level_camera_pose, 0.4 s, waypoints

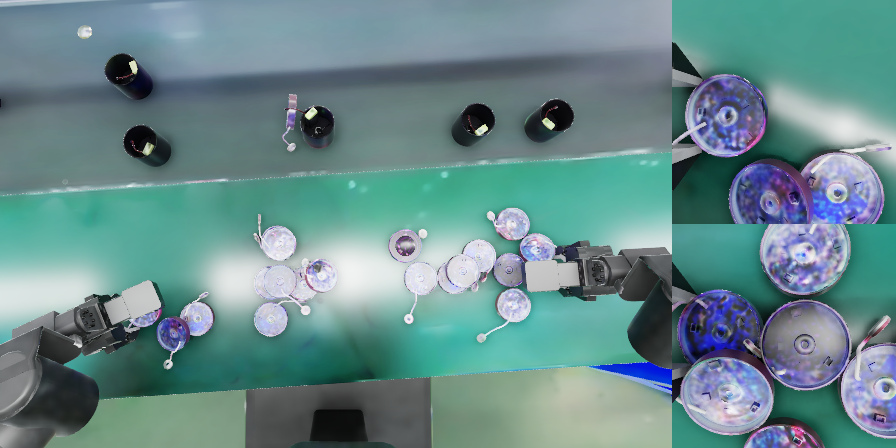R 411 851 0, 2 100 0, -6 0 100, 45. L -382 849 -86, 0 100 0, 42 0 -91, 45. Camera 866, 0 99 10, 100 0 0
R603713250502600500494500600045 L404712229500600500542500409045

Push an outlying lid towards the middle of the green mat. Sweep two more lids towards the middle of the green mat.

R579712251500600500488500599044 L423712230500600500530500405044
